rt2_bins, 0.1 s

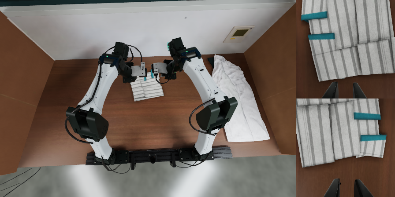R 443 -71 210, 23 35 -91, 97 2 26, 15. L 437 90 209, 26 -35 -90, -96 -4 -26, 16. Camera 62 26 804, 37 -1 -93, -4 -100 -1

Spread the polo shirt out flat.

0 126 127 118 127 133 130 198 125 130 118 127 133 130 198
